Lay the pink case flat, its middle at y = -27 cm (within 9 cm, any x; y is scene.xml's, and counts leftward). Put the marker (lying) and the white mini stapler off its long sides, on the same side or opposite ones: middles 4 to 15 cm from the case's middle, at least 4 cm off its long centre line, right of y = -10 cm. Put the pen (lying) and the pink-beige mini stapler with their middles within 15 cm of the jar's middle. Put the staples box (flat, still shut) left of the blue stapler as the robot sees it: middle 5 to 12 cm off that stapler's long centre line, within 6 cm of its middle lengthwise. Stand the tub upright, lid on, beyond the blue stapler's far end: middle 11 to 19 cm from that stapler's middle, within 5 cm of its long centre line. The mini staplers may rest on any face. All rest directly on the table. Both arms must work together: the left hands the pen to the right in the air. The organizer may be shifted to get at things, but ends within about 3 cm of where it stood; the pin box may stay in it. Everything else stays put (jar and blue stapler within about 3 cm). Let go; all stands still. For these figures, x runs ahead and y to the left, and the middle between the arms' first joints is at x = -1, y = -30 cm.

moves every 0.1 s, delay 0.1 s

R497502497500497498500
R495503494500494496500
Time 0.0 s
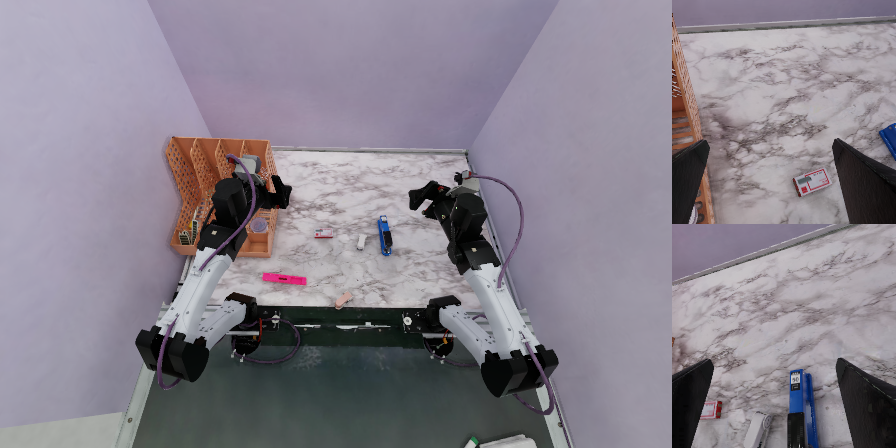C560 R567665371489522597592540501086 L457662376535519592593479469087

R489508488500488492500
R484511483500483488500
R480512479500479485500
R477513477501476484500
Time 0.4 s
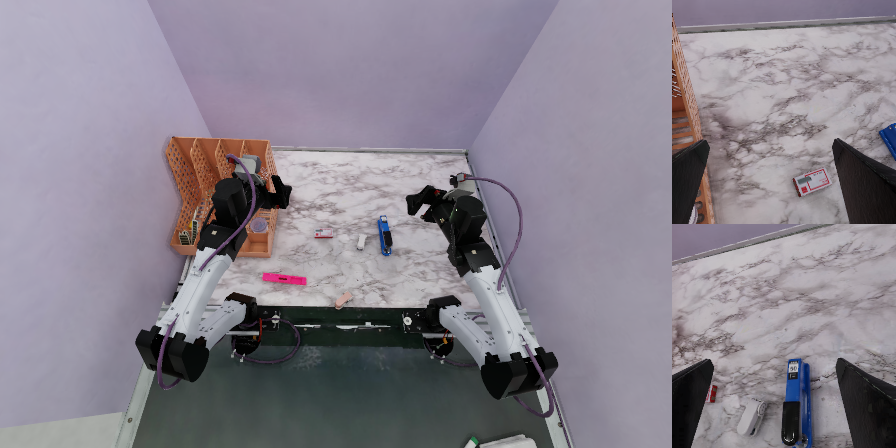C560 R565667369482524595593535509086 L457662376535519592593479469087

R476514477500475483500
R475517476500474482500
R475516475500474482495
R475515475501474482495
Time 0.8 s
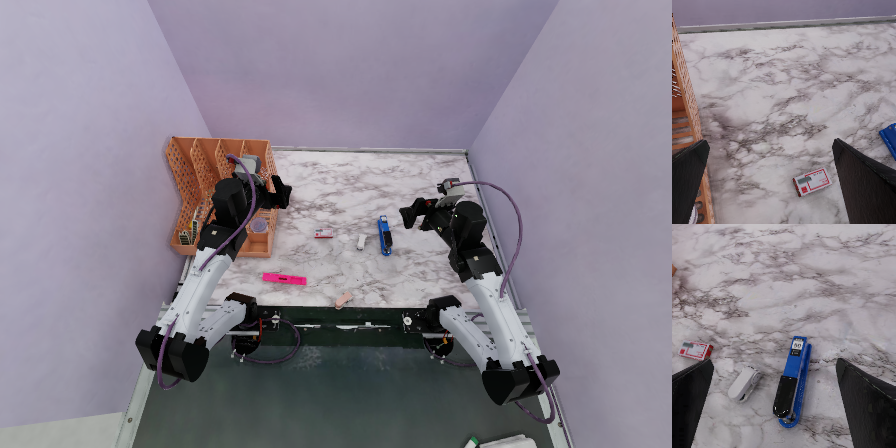C560 R559670362466527590593521529086 L457662376535519592593479469087

R476517475501474482495
R477516475501474482500
R478515474501474483500 L499502500499502502500
R478514474501474483500 L497505500498505504500
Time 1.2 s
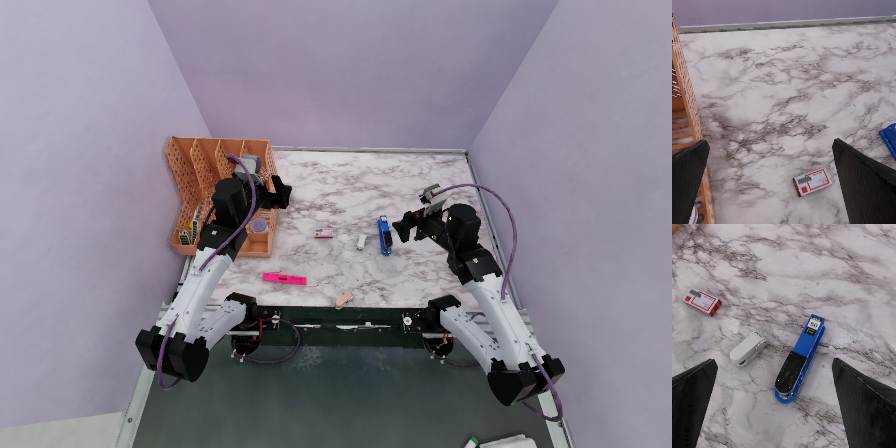C560 R552675356450535579586507551081 L457662376535519592593479469087

R478512475501474483500 L494509500496510509500
R478510476502474484500 L492512501495515513500
R478507477502474484500 L491512500494519516500
R479503477503474485500 L494507498495523517500
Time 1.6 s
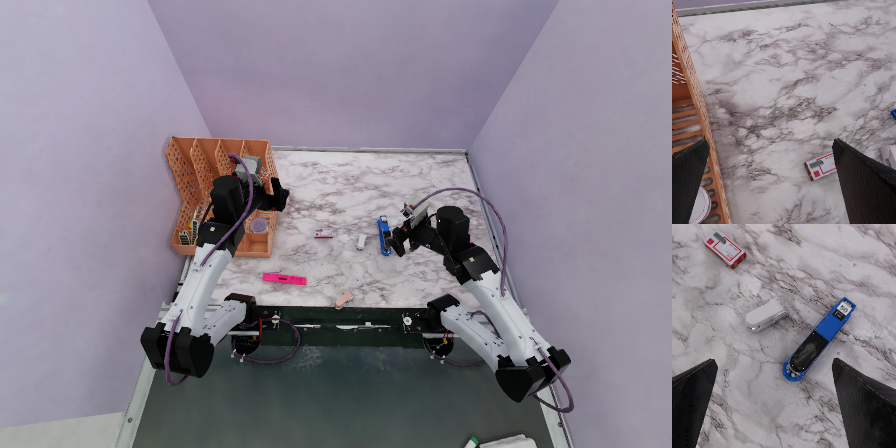C560 R545682348439546565571496570081 L454668377539528588592484465087

R479501477504475485495 L496505496496525517500
R479502477503475486495 L496506495495526517500
R480504477503475486495 L496509494495526517500
R482504479503476485500 L495511494494526517500
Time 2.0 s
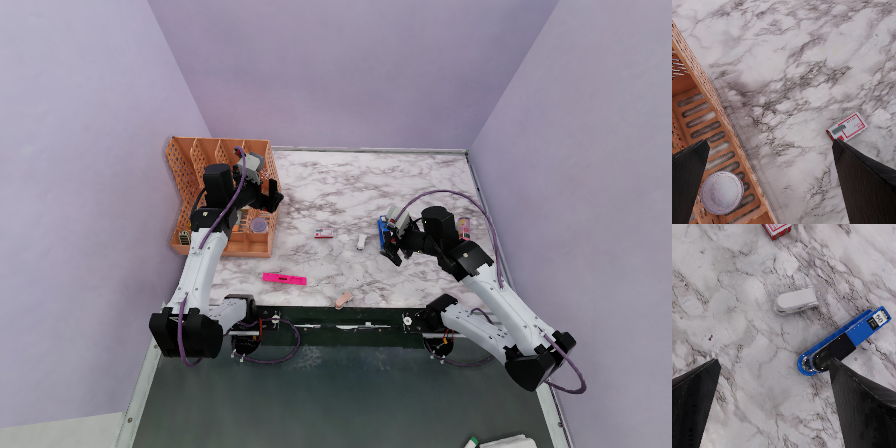C560 R538686341433556548550487586076 L450672378548542577586495449087

R482505480503476485500 L494512493494526517500
R482504480504477486500 L493512493494526517500
R483504480504477486500 L492512492493526516495
R484504481504478486500 L492512491493525516495
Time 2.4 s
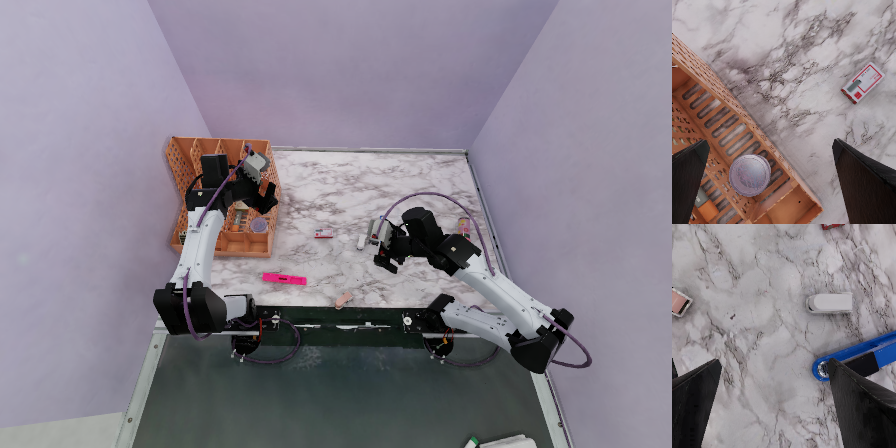C560 R530692333433569527521483596075 L446678379555558560571505430086

R483504481503477486500 L492513490493525516495
R483503482504478486500 L492513490493525515500
R483504481503477486495 L490513490492524515500
R484504481503477486495 L488513491492524516500
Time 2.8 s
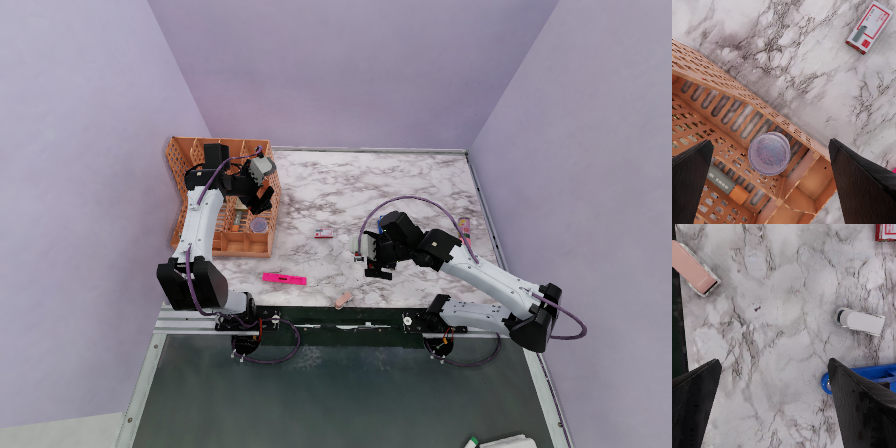C560 R525695328439578513499482598074 L444682379556570545555509417081

R484505481503477486495 L486514490491523516500
R484505481503477486500 L485514489491522517500
R484505480503477486500 L485515489491522517500
R485506480502477486500 L486515488490522517500
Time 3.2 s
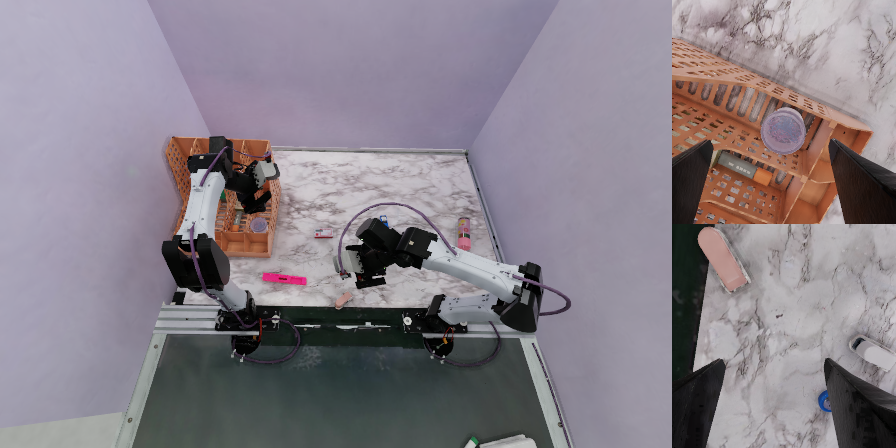C560 R519699321450586500473484595069 L440687379551581528536510407081

R485506480502477486500 L486514489490523517500
R486506480501477486500 L486513490490523517500
R486507480501477486500 L488515489490522516500
R486507480501477486500 L488516489490521515500
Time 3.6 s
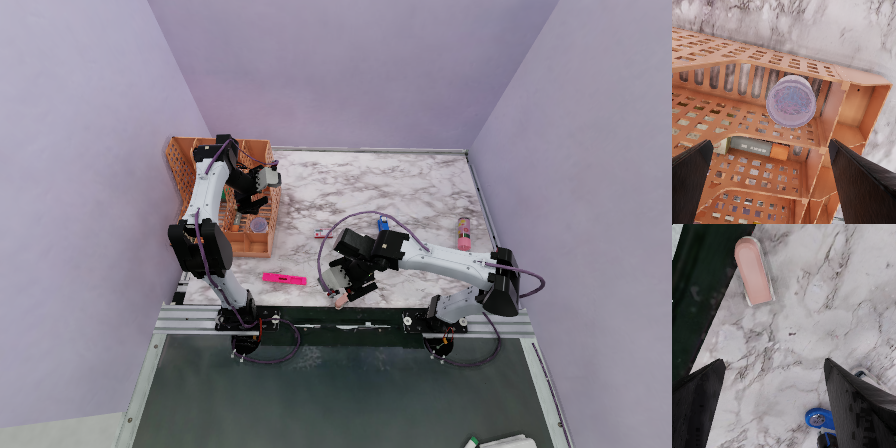C560 R512703315464593490450490586069 L435692380541590514516508402081

R489510483501481488495 L492519489492515511500
R493511487501486491495 L495518491494511507500
R497511491501490494500 L497516492496507504500
R498508494501493496500 L499516493496505502500
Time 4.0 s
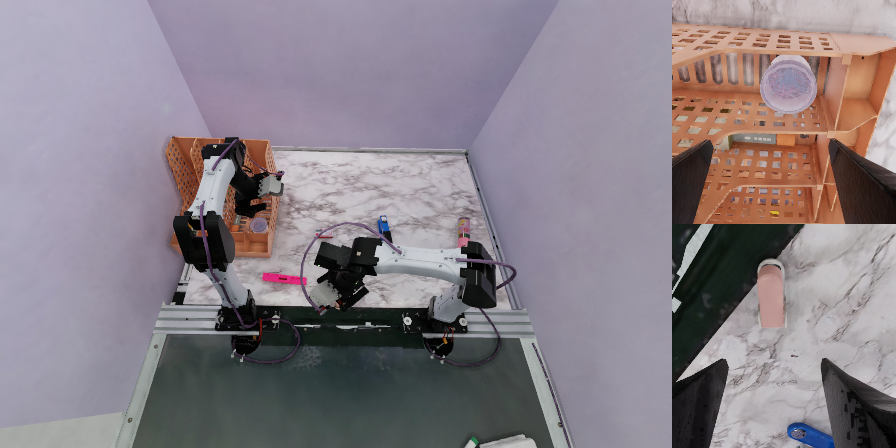C560 R508709310477596484435497576065 L432698379531595504502503400081

R498505495501495498500 L501512494497504501500
R497506496500496498500 L502510496498503500500
R497506497 L502509496498502500500
R498508497 L503509495498502500500
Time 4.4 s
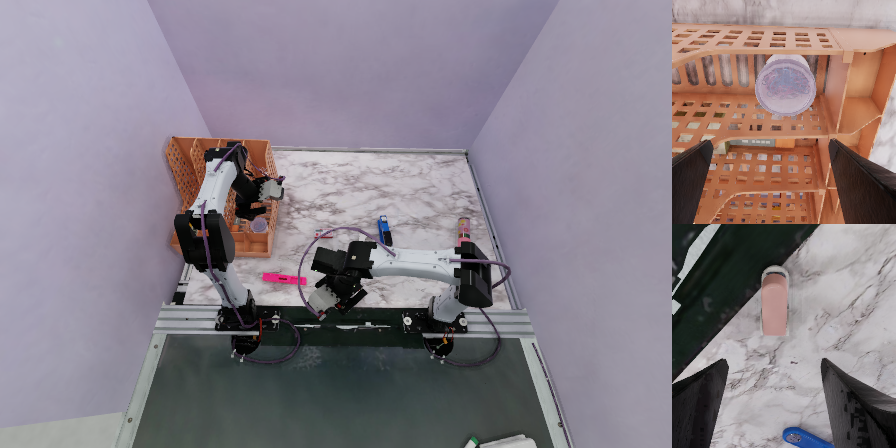C560 R507711309479596484432497573065 L432702379530595502500503400081

R499509496 L503508495498502499500
R500510496 L503507495498502499500
R502510496 L503505495
R502508497 L503503494
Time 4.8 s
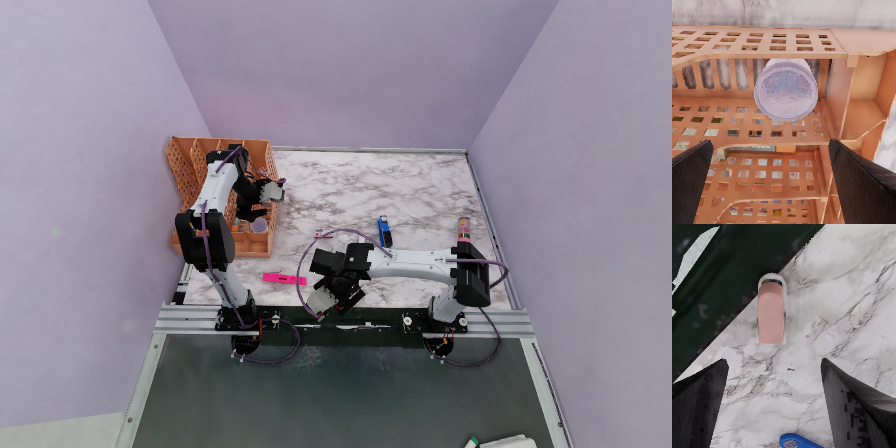C560 R506713308479596484431497572065 L431704379529596503499503400081

R502505497 L503502494497501499500
R502503497 L503501493497501499500
R503503497 L503500493497501499500
R504503497 L503500493497501499500
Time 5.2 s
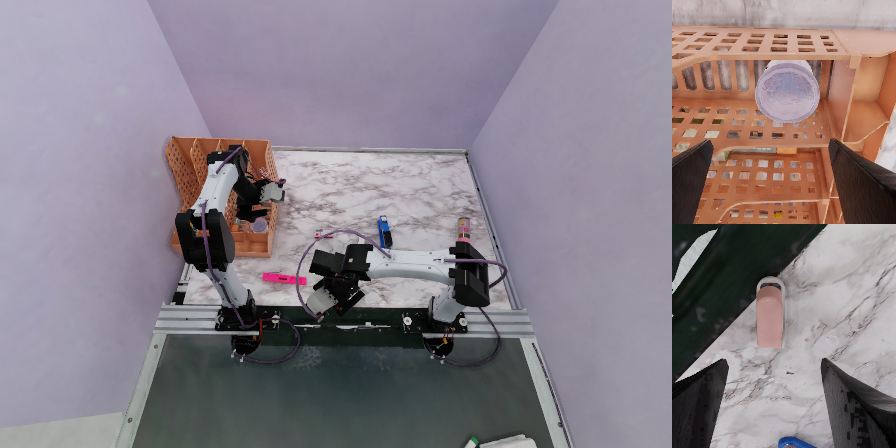C560 R505713308479596484431497572065 L432705379529596502499503400081

R504503498 L503500493497501499500
R504503498 L503500493497501499500
R504503498 L503500493497501499500
R504503498 L503500493497501499500
R504502498 L503500493497501499500
R504502498 L502500494
R504502498 L502500496
R504502499 L501500498
R504502499
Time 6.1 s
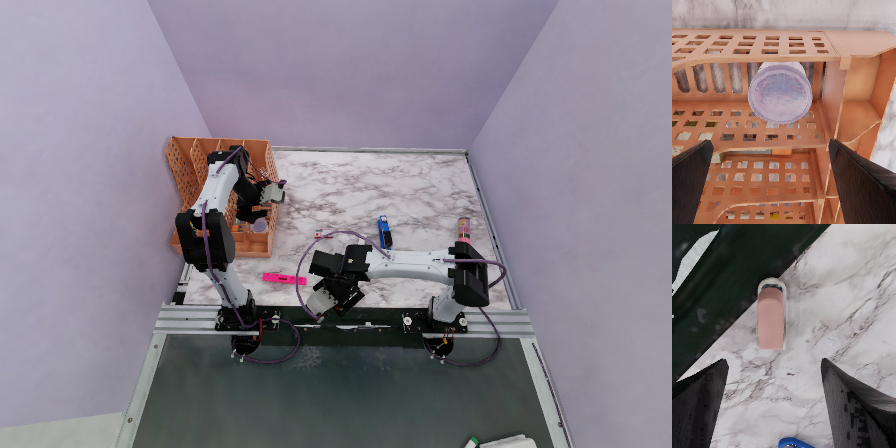C560 R505714308479596484431497572065 L432705378529596500498501400081

R504502499
R504502499
R504502499
R503502499
R503501499
R502500499
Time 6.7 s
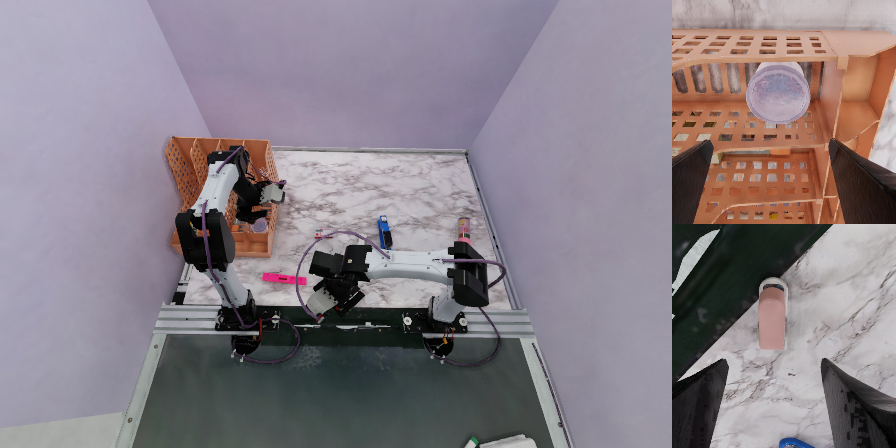C560 R506714308480596483431498572065 L432705378529596500498500400081

R502499499
R502499499
R502499499
R502499499
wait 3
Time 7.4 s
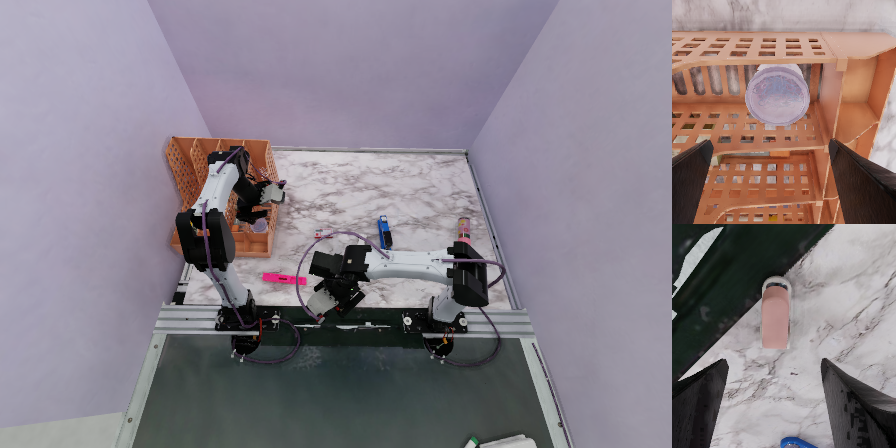C560 R506714308481597483430499572065 L432705378530595499498500400081

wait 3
R498507499 L500506500500500502500
R498515499500501501500 L500512500500500504500
R497526498 L499520499500500505500
R496532499500503501500 L498527499499501507500
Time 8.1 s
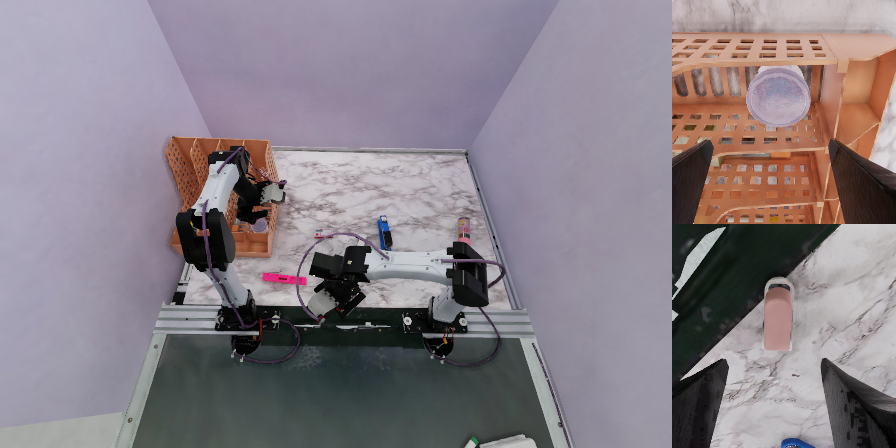C560 R507716307482597483430499571065 L433706378530595499497500400081

R493529499500503502500 L496526499499500507500
R490524500501504503500 L494521502500499507500
R490518501501504504500 L494518503501498506500
R491516501501504503500 L494516501500498505500
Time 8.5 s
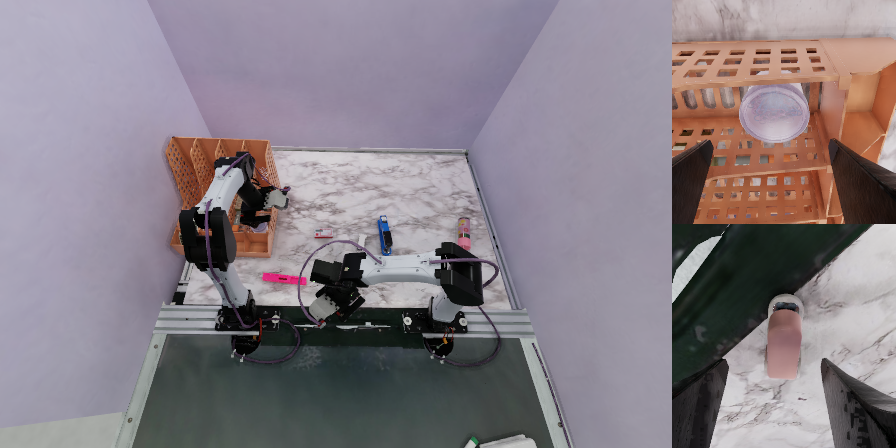C560 R507725306483597483430501571065 L433711377527596498495499400081

R493514501501504503500 L495515500500498504500
R494513501500504502500 L496514500500498504500
R496511501500504502500 L496513499500498504500
R496510501500504502500 L496514499500498504500
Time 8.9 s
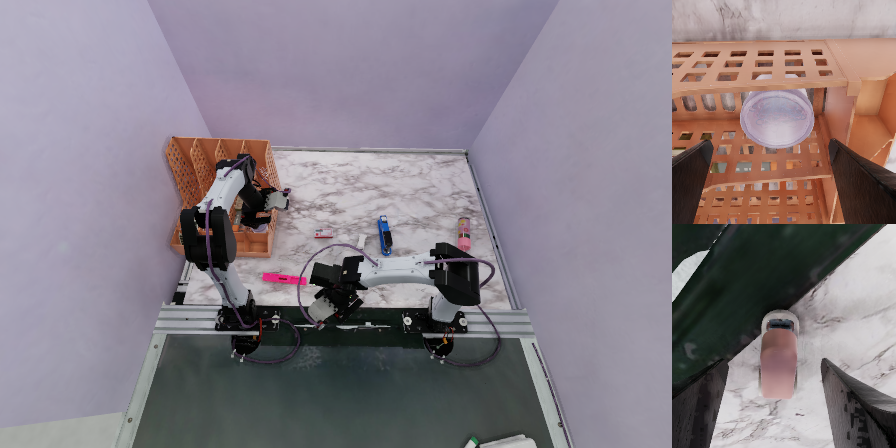C560 R506728306482597483430499572065 L433714378526596498495499400081

R497510501500503501500 L496515499499498503500
R497509501500503501500 L496515499499498503500
R497508501500503501500 L496512499499498503500
R498506501500503501500 L496510498500498503500
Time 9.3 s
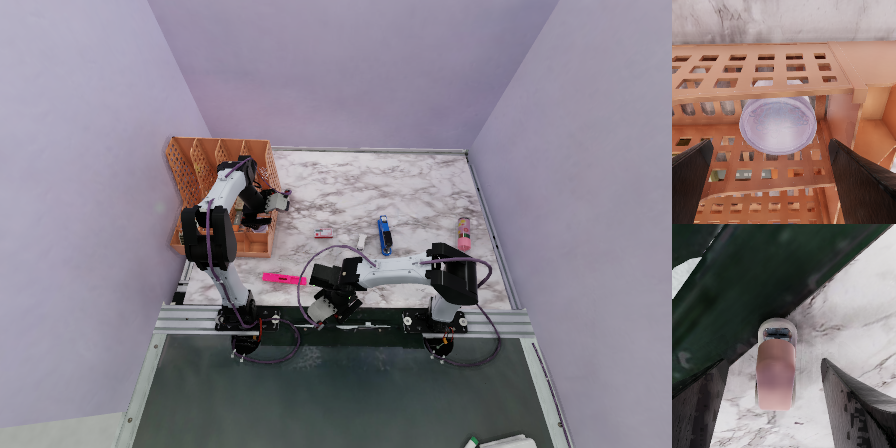C560 R506731306481597483431499572065 L433716378526597498495499400081

R498504501500503501500 L496508498500498503500
R498503501500503501500 L496507498499498503500
R499503501500503501500 L496506498500498503500
R499503501500503501500 L496506498500498503500
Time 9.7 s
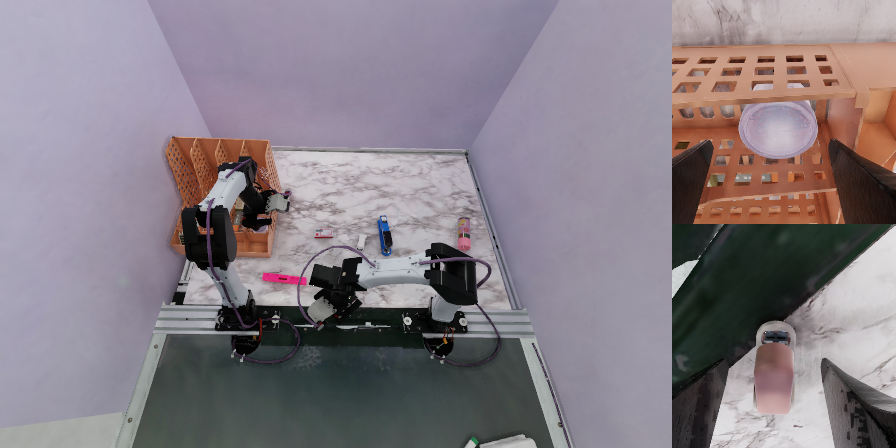C560 R506731306481597483431499572065 L433716378526597498495499400081

R499503501500503500500 L496506498500498503500
R499503501500503500500 L496506498499498503500
R499502501500503500500 L496506497499498503500
R499502501500503501500 L496504498499498503500
R499502501500503501500 L497504498500498503500
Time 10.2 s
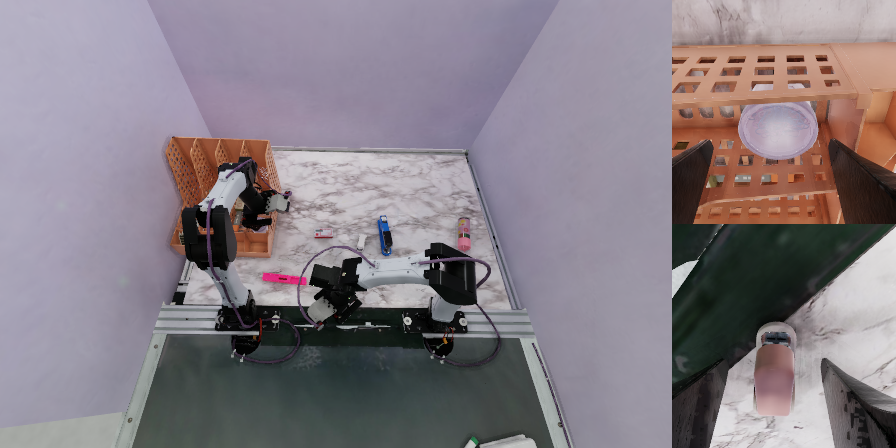C560 R506731306481597483431499572065 L433717378526597498496499400081

R499502501500503501500 L497504498499498503500
R499502501500503501500 L497504498
R499502501500503501500 L497503498
R499501501500503501500 L497503498
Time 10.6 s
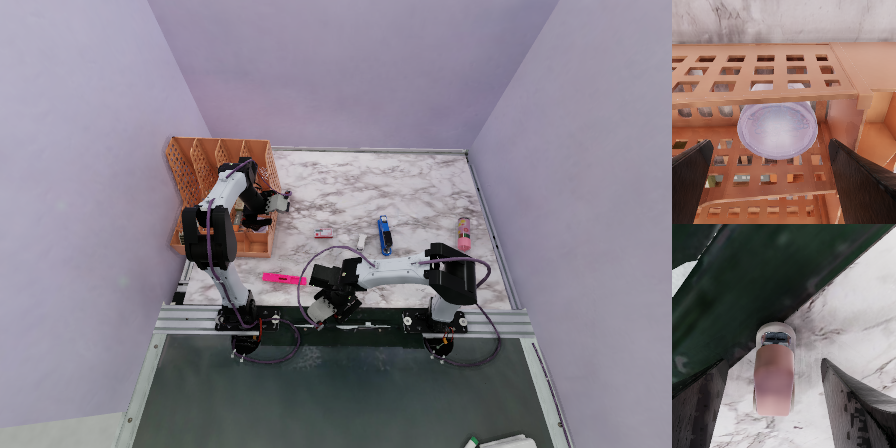C560 R506731306481597483431499572065 L433717378525597498496499400081

L498503498
L498503498
L499503499
L499502500
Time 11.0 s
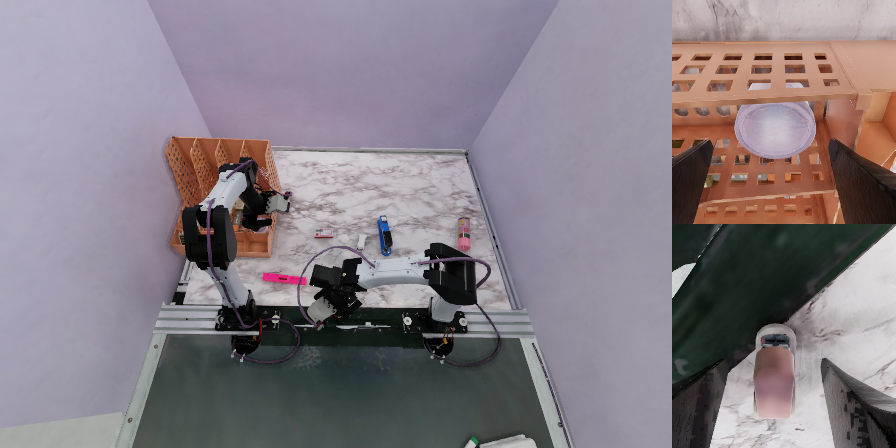C560 R506732306480597484432499573065 L432717377524597498497499400081

hold
hold
hold
hold
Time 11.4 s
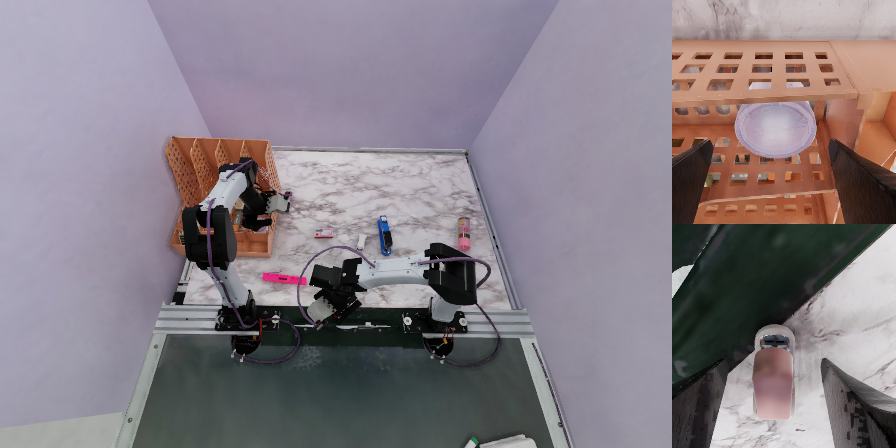C560 R505732306480597484432498574065 L432717378523597498497499400081

hold
hold
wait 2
R500499500500500500493
R500500500500500500493
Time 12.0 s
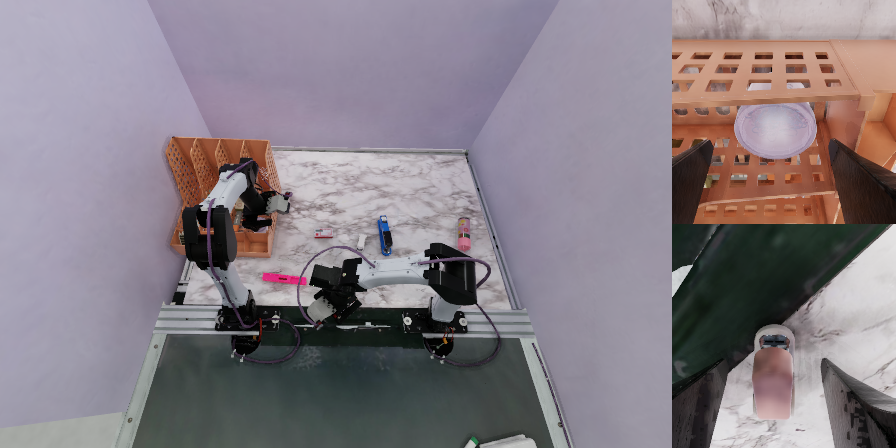C560 R505732306480597484432498574064 L432718378523597498498499400081

R500500500500500500486
R500500499500500500486
R500500500500500500486
R500500500500500500486
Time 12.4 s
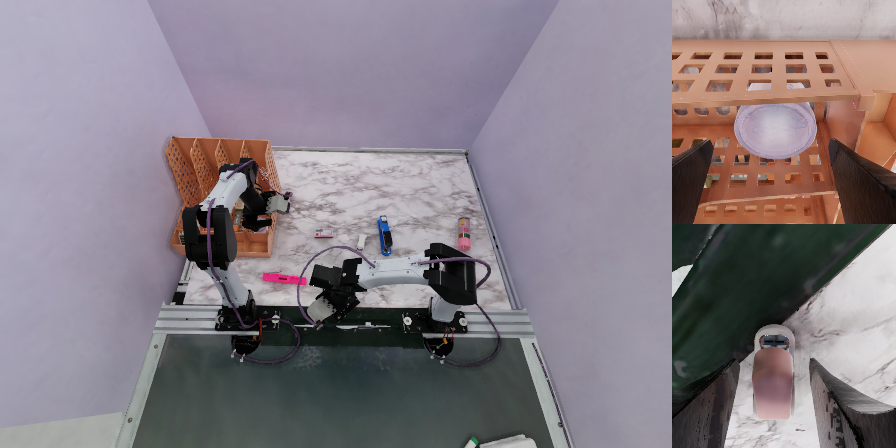C560 R505732306480597484432498574044 L432718378523597498498499400081

R500499500500500500486
R500499500500500500486
R499499500500500500486
R500499500500500500486
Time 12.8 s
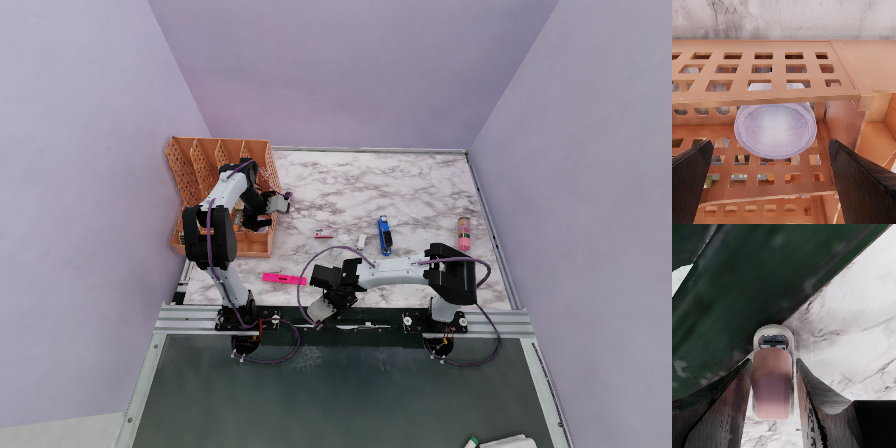C560 R505732306480597484432498574029 L432718378523597498498499400081

R500499500500500500486
R500499500500500500486
R500499500500500500493
R500499500500500500493
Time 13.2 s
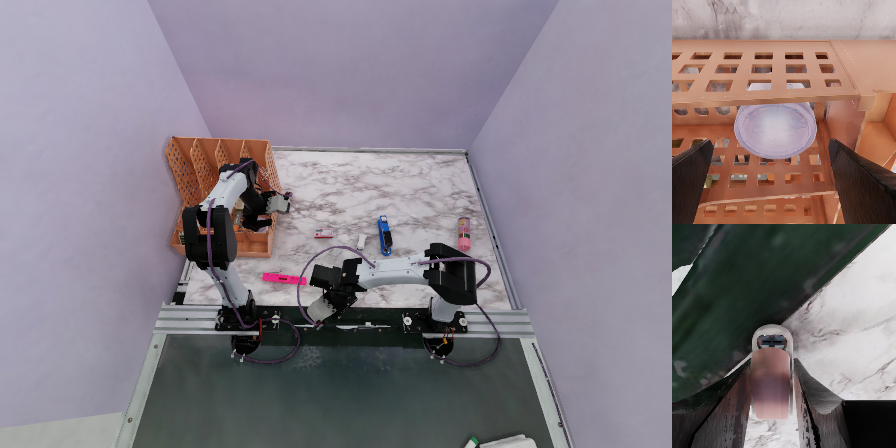C560 R505732306480597484433498574026 L432718378523597498498499400081

R500499500500500500493
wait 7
R500492500
R500484500
R502470501500503500490
R502458503500506501490
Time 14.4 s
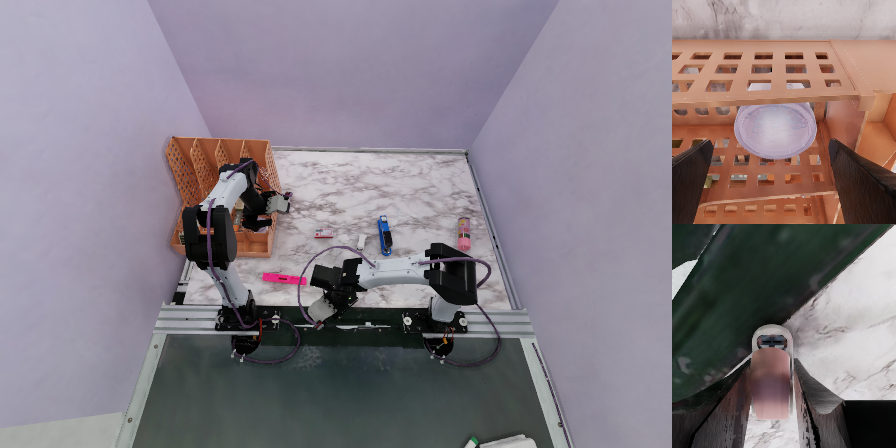C560 R507731306482597484433500574026 L432718378523597498498499400081

R506456508500513503490
R514462511500518502490
R527475519500524500490
R535485524499527499490
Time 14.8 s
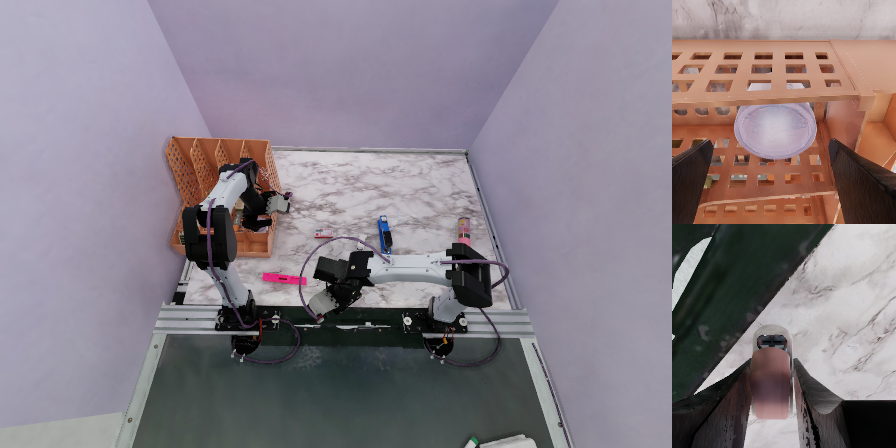C560 R509718309476596487443497582026 L432718378523597498498499400081

R528495518499520498490
R532501517499518497490
R532503517499517497490
R533504517499516498490
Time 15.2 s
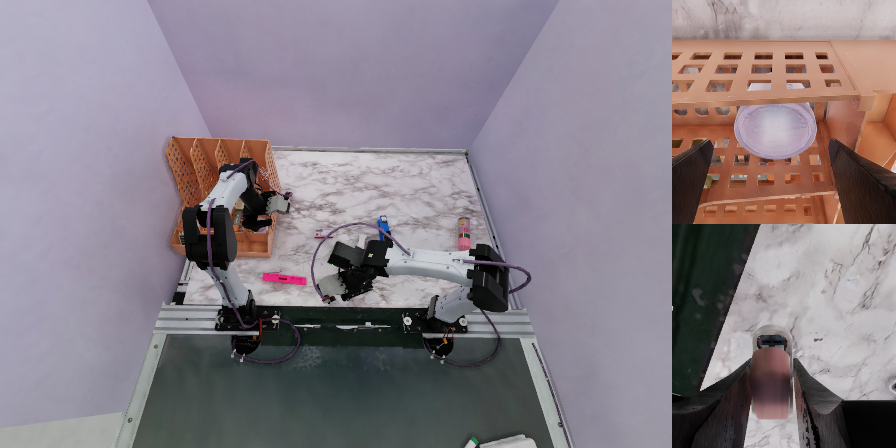C560 R517716314474596492460497592026 L432718378523597498498499400081

R535501522500518499490
R535501522500519500490
R532503519499516499490
R535503520499517498490
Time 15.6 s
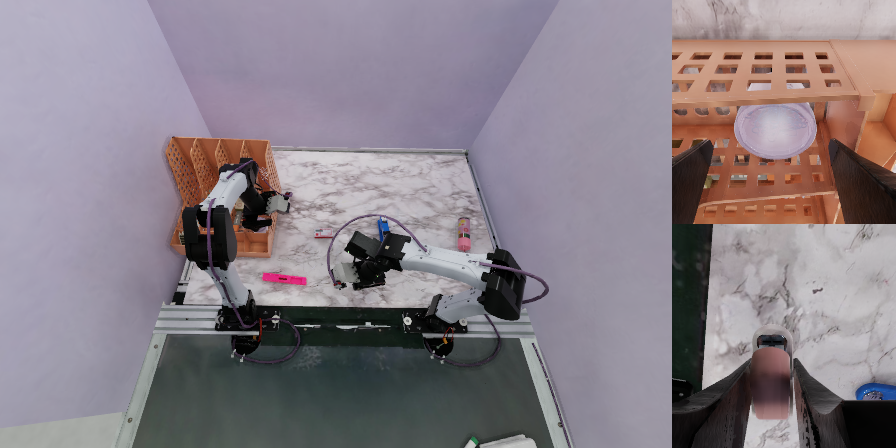C560 R528716320473596497478497598026 L432718378523597498498499400081

R535503520499517498490
R532504518499516498490
R535503518499516499490
R535503519499516499490
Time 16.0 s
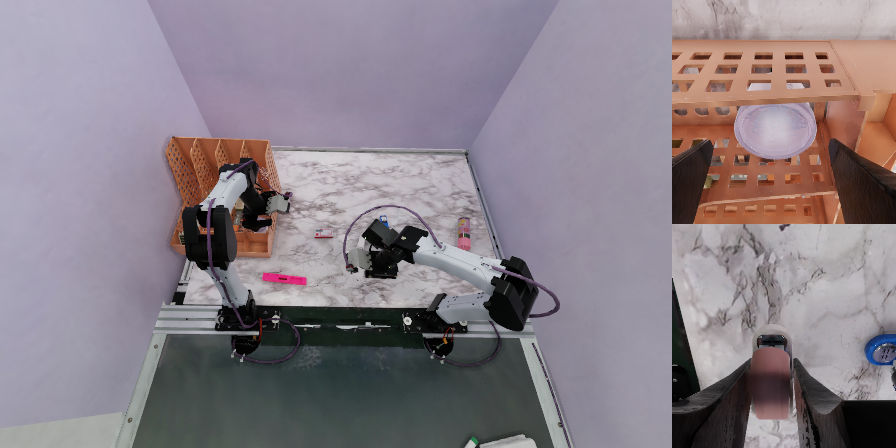C560 R539716327473596502498497600026 L432718378523597498498499400081

R533504517499514499490
R534503518499514499490
R534504518499513499490
R532504517499512499490
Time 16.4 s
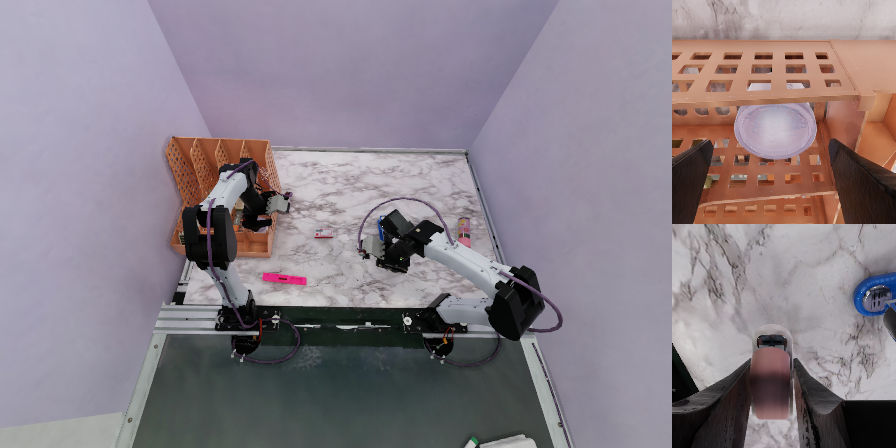C560 R549716333475596508518497598026 L432718378523597498498499400081

R533504517498512500490
R533504517498512500490
R530503516498511500490
R530503517498511501490
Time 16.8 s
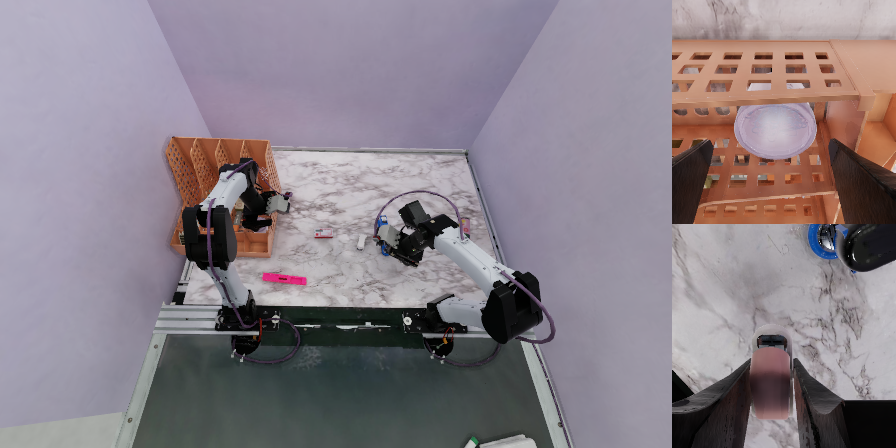C560 R561716340478597513537496593026 L432718378523597498498499400081

R530503519498512501490
R527502519498511501490
R528500523500512501490
R528497528501512502490
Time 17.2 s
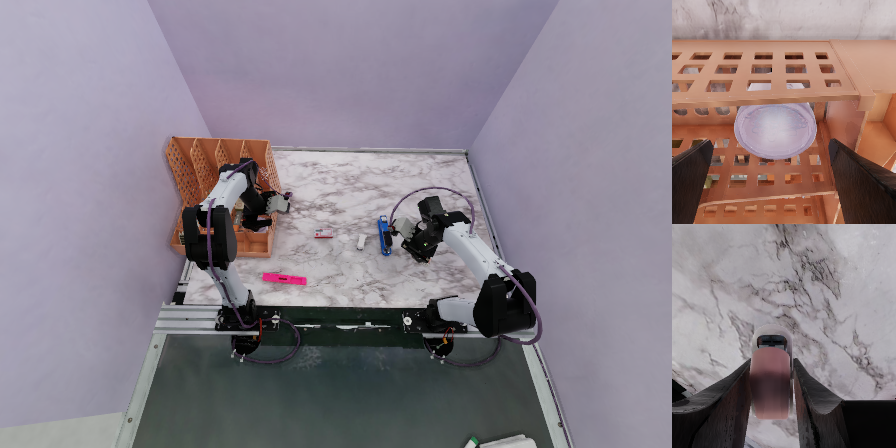C560 R572718343481597514553498585026 L432718378523597498498499400081

R526496528502511502490
R529497530502512502490 L500501500
R529497531503512502490 L500502499
R527497530503512502490 L501503499
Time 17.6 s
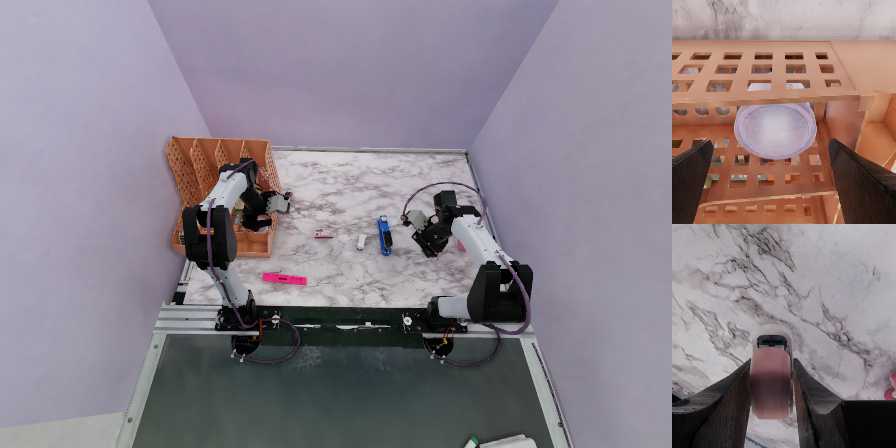C560 R582717348484597515566499575026 L432718377523597498498499400081

R529501533504514502490 L501505500
R530506533504515501490 L501506502
R525506529504512501490 L501505503
R521513527504512501490 L500505504502500500495
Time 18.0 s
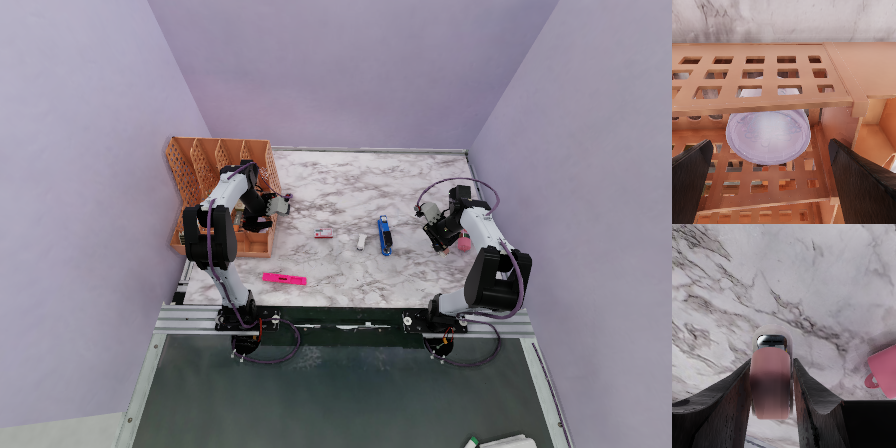C560 R592719354486597518577500563026 L432719376523597497497497400081

R515516524504510501490 L500505504502500500495
R514519523504510501490 L500505504
R513519519503509501490 L500505504
R510519515503507501490 L500505505
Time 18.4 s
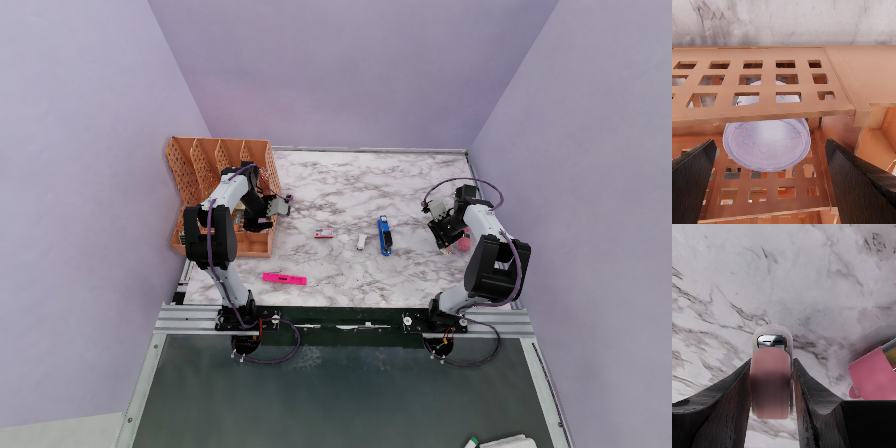C560 R597723359488597520584499555026 L432721376523597497497497400077

R506518511502505500490 L500504505
R504518507501503501490 L500504504
R503518505 L500504504
R504517505500502500490 L500503504
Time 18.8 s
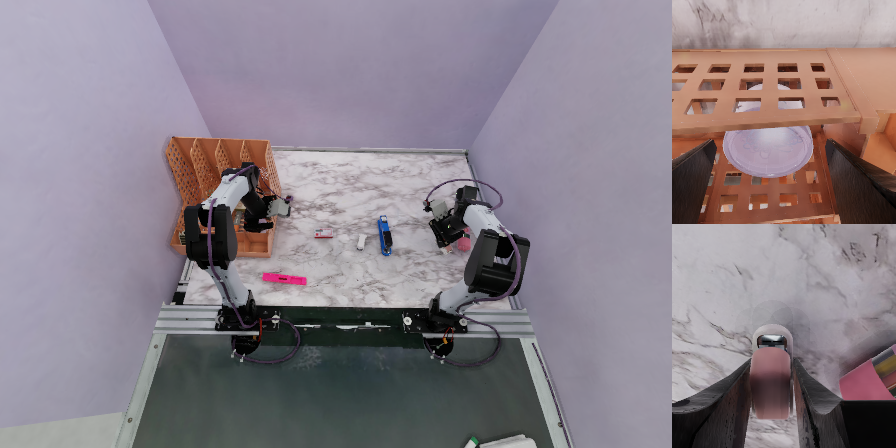C560 R598727361489597523586498551026 L432722376523597497497497400077

R503514504 L500503504
R503514503 L500503504502500500494
R503515503 L500505504502500500493
R502514502 L500504504502500500495
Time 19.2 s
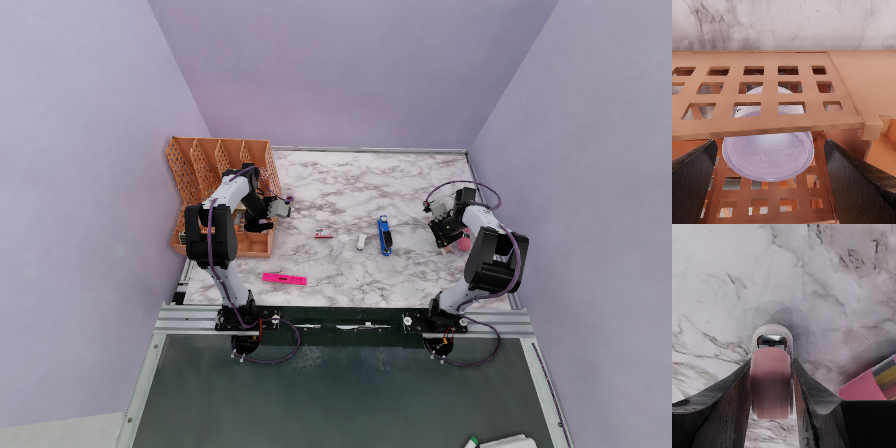C560 R599729362489597523586498550026 L432723376523597497497497400073

R502512501 L500502504
R502509501 L500501504
R502507501 L500500504
R502507501 L500500504
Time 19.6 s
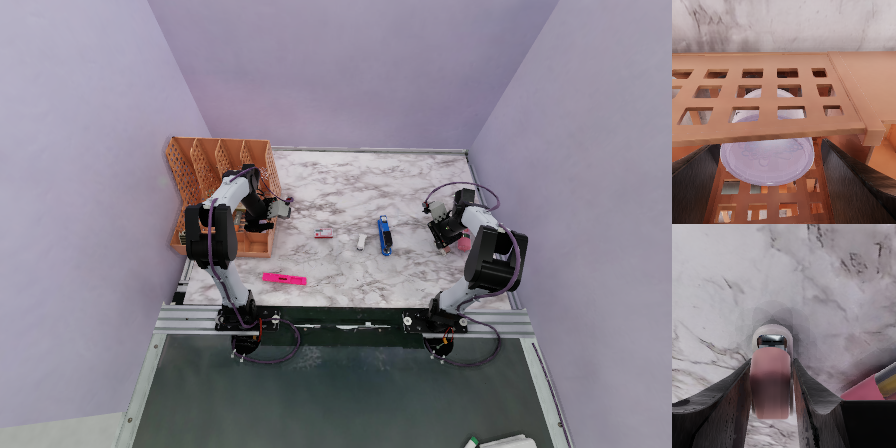C560 R599730362489597523586498550026 L432724376523597497497497400070

R502507500 L500500504
R502507500 L500500504
R502507500 L500500504
R502507500 L500500504
R502507500 L500500503
R502506500 L500500502
R502505500
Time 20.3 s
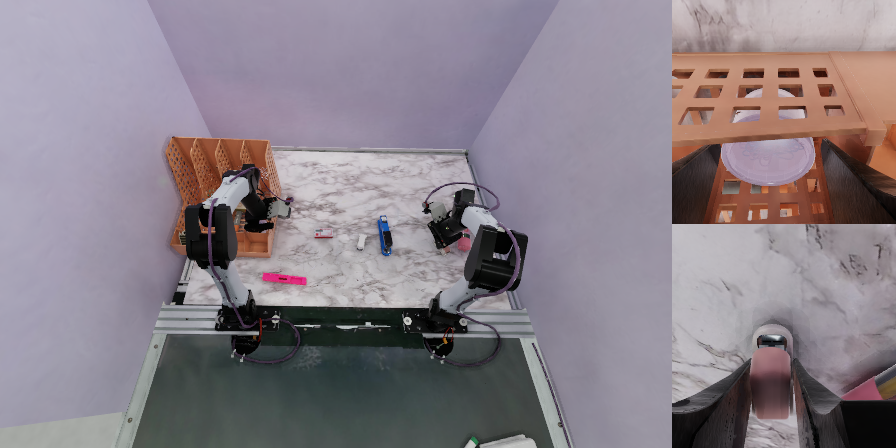C560 R599731362489597523587498550026 L432724376523597497497498400070

R501502501
hold
hold
hold
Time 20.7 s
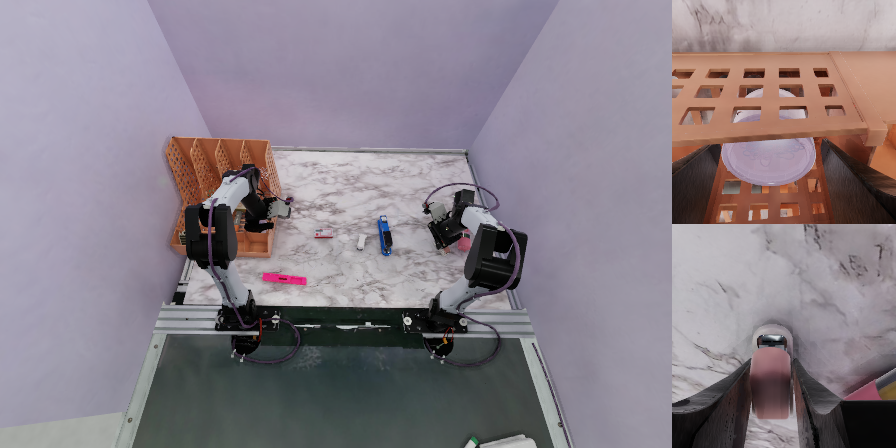C560 R599732362489597523587498550026 L432724376523597497497498400070

hold
R501501500500501500517 L500500501500500500493
R501501500500501500517 L500500500500500500493
R500501500500500500515 L500500500500500500486
L500500499499500500486
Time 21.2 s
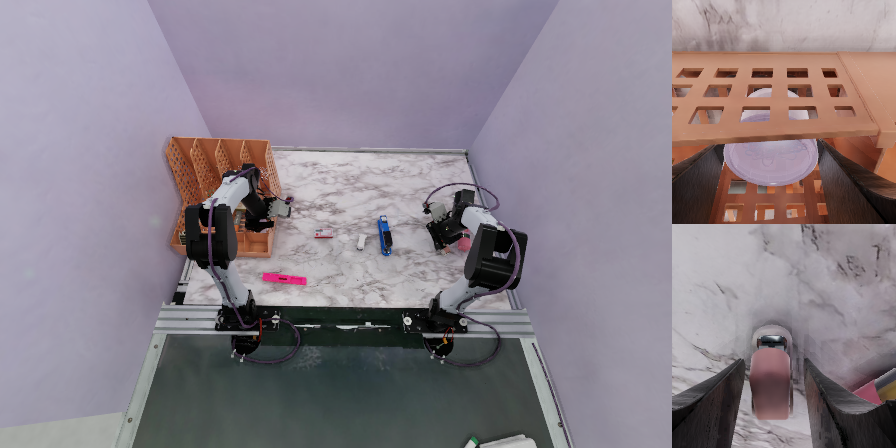C560 R599732362489597523587498549041 L432724378523597499497500400062

L501499499499500500486
L500499498499500500486
L501499498499500500493
L500499498499500500493
